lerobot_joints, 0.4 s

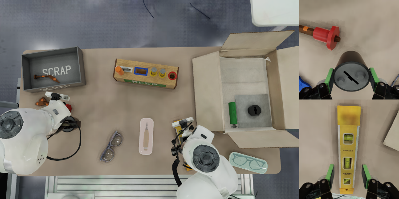R joints 21 -12 16 -146 4 134 20, 345 -147 43, 0 -1 -100, 27 -96 1, 58. L joints 2 -16 -9 -144 -4 129 0, 433 349 87, 0 0 -100, -3 -100 0, 71. Camera 445 -2 904, 11 1 -99, 1 -100 -1
{"right_j1.pos": 21.0, "right_j2.pos": -11.6, "right_j3.pos": 16.1, "right_j4.pos": -146.2, "right_j5.pos": 3.9, "right_j6.pos": 133.6, "right_j7.pos": 20.2, "right_grip.pos": 66, "left_j1.pos": 1.9, "left_j2.pos": -15.7, "left_j3.pos": -9.1, "left_j4.pos": -143.7, "left_j5.pos": -3.7, "left_j6.pos": 129.1, "left_j7.pos": -0.4, "left_grip.pos": 81}

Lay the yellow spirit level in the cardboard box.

{"right_j1.pos": 20.9, "right_j2.pos": -8.8, "right_j3.pos": 16.2, "right_j4.pos": -147.1, "right_j5.pos": 3.1, "right_j6.pos": 137.3, "right_j7.pos": 20.9, "right_grip.pos": 66, "left_j1.pos": 1.9, "left_j2.pos": -12.1, "left_j3.pos": -7.5, "left_j4.pos": -132.9, "left_j5.pos": -2.4, "left_j6.pos": 121.8, "left_j7.pos": 6.5, "left_grip.pos": 35}
